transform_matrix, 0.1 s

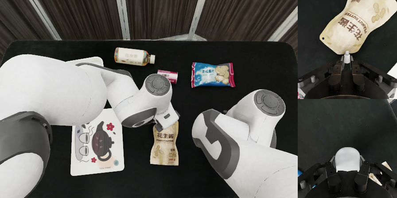R 331 -269 101, 0 0 -100, -82 57 0, 59. L 399 -24 26, 0 -1 -100, -63 78 -1, 15. Camera 157 -9 857, 37 2 -93, 5 -100 0
right matrix: -0.569 -0.822 -0.001 0.331 -0.822 0.569 0.001 -0.269 0.000 0.001 -1.000 0.101; gripper: 0.059
left matrix: -0.776 -0.631 0.002 0.399 -0.631 0.776 -0.006 -0.024 0.002 -0.006 -1.000 0.026; gripper: 0.015

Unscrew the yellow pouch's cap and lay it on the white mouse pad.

right matrix: -0.569 -0.822 -0.001 0.331 -0.822 0.569 0.001 -0.269 0.000 0.001 -1.000 0.100; gripper: 0.019
left matrix: -0.764 -0.646 0.005 0.398 -0.646 0.764 -0.007 -0.017 0.001 -0.009 -1.000 0.056; gripper: 0.000
